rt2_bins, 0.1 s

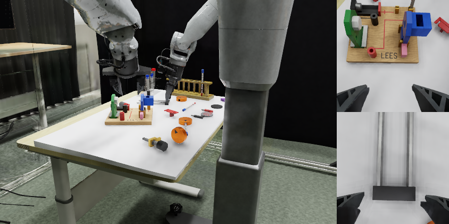R 398 -405 32, 25 8 -97, 30 -95 0, 70. L 371 -36 144, 22 -44 -87, -89 -46 1, 49. Camera -139 736 389, 41 -85 -32, -90 -43 0

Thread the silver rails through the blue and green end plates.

0 129 129 125 128 128 128 29 128 128 128 128 128 128 93
